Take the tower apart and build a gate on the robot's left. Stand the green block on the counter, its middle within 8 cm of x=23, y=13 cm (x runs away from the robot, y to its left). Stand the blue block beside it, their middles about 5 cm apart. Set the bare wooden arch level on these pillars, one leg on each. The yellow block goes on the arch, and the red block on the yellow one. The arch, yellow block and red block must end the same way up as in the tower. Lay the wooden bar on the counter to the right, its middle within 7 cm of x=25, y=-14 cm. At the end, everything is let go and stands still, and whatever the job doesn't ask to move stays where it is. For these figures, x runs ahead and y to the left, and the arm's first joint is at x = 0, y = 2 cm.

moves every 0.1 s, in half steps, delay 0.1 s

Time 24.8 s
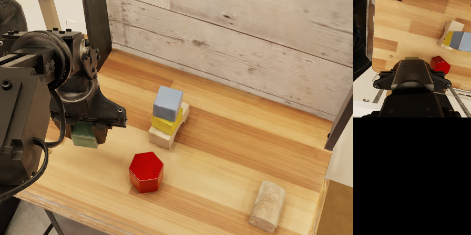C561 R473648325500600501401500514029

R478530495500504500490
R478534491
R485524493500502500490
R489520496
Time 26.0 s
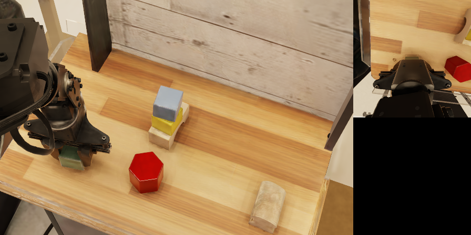C561 R468660324500600501402500520029

hold
hold
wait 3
R498500499500500500528
R498498501500500500528
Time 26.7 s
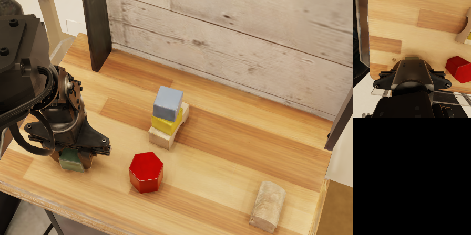C561 R468661324500600501402500520031

R498498499500500500522
R500498500499500502505
hold
hold
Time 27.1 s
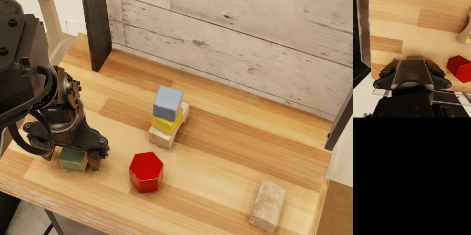C561 R468661324499600501402499521055

hold
R500482500
R501464502
R506440506
R514426510502502499500
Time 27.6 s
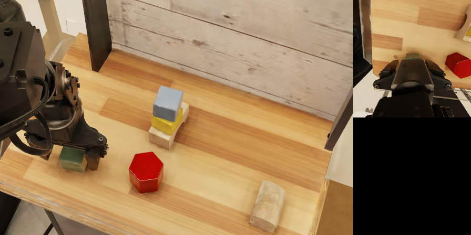C561 R468656322499600498402500521055

R534418519
R554414529506504500500
R566432531506504500500
R567452527504504499500
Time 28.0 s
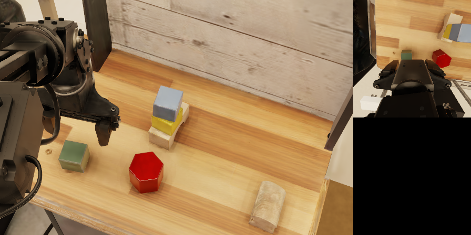C561 R474643325498600498402499522055

R560464523
R563470526502504499500
R564478524501504498500
R557484519
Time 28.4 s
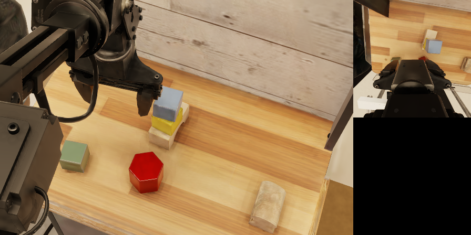C561 R487635331499600502403498524055

R548496515498504499500
R540502512
R533506508
R522504505
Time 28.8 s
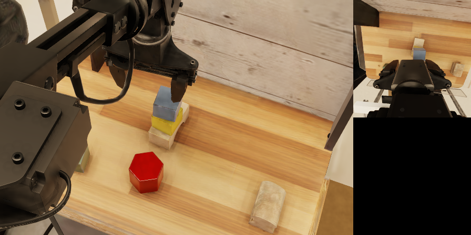C561 R494634334499600502403499525055

R515508500498502499500
R512510502
R513512504498502499500
R514512502
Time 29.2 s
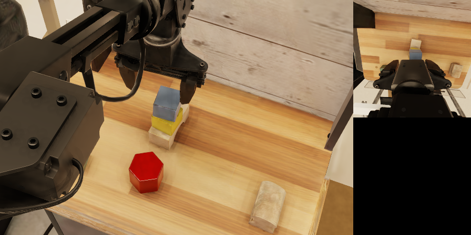C561 R496636334499600500404499527055

R510512503
R510512503
R508510502
R506506500
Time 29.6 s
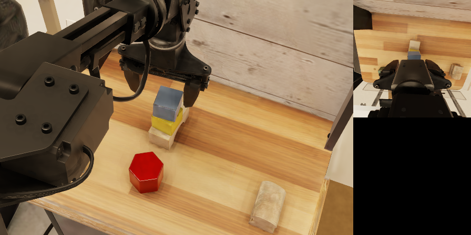C561 R497638335498600500404499527055

R504502499
R504502499
R506502500
R504500501
R504500501
R504502499
R504502499
hold
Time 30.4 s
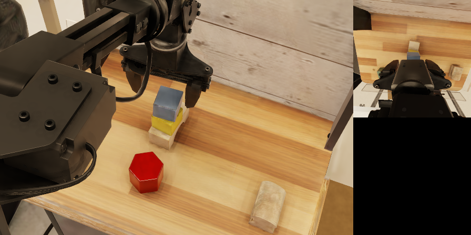C561 R498639335499600500404499527055

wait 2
R499512498500504500500
R499522498500508500500
R499524496500508500500
R497522495500508500500
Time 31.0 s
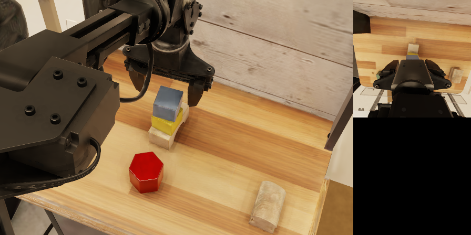C561 R498640336500600502404499528056

R497514495
R497512495
R497516495
R497516495
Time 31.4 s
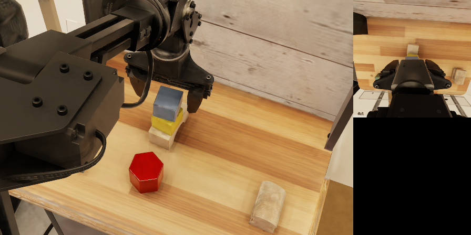C561 R498644336500600503405499530056

R496518493
R497512495
R497506497
R497502497
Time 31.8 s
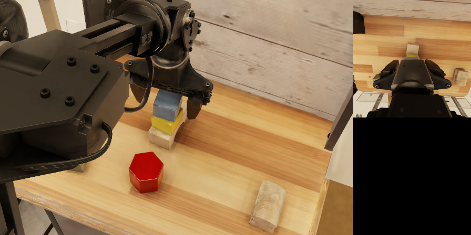C561 R498646335500600502405499530056

R499502498
hold
R497502497
R497502497
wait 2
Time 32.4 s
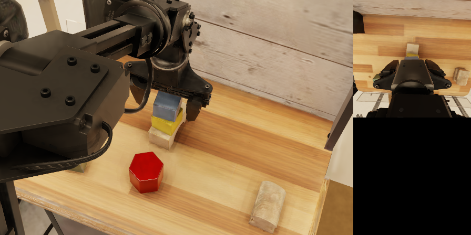C561 R498646335500600502405499531056

hold
R500500500499502502460
R500500500499502502460
R500500500500500500460
R500500500500500500472
